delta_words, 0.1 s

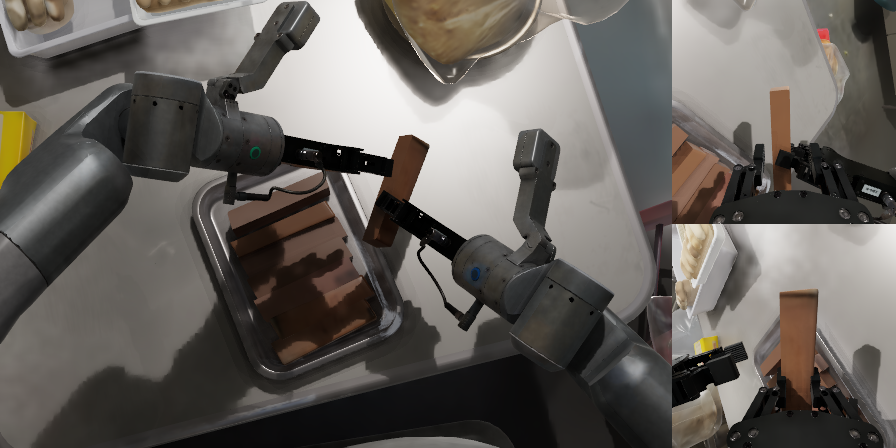R 64 1086 296, -52 65 56, 66 72 -23, 21. L 28 1039 330, 69 72 9, 71 -65 -29, 41. Camera 1210, 0 97 25, 100 0 0

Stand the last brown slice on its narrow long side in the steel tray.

R left 4 up 5 near 1 tipaway 1 cw 1 tipleft 2 close 3 L left 1 away 1 tipaway 0 open 1
